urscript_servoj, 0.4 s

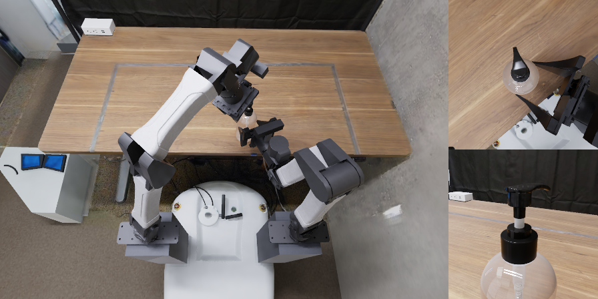R joints 23 96 17 77 0 0, 364 -95 91, 92 39 -4, 39 -92 -1, 74. L joints -43 112 132 -84 -1 -2, 295 -20 255, 33 -28 -90, -65 -76 0, 42. Camera -135 14 868, 46 -2 -89, -1 -100 2
servoj([0.3981, 1.6808, 0.2952, 1.3450, -0.0032, 0.0035]) # right
rq_move(2) # right
servoj([-0.7470, 1.9634, 2.3024, -1.4585, -0.0176, -0.0276]) # left
rq_move(110) # left

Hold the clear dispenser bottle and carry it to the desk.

servoj([0.4113, 1.7145, 0.3710, 1.3171, 0.0099, 0.0074]) # right
rq_move(109) # left
